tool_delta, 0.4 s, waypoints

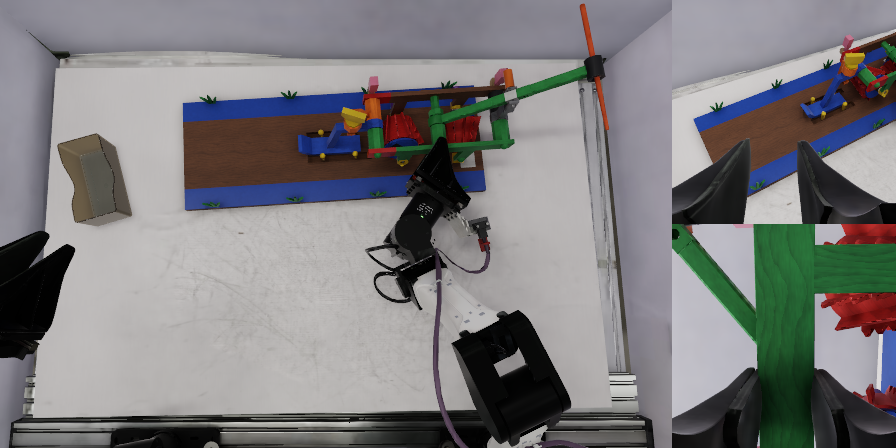R 192 721 228, 58 1 82, -1 100 0, 28. L -270 397 30, 43 9 90, 90 -9 -43, 23. Camera 841, 1 99 13, 100 -1 0

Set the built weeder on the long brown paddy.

R500500500500500499515 L501500500500500499501
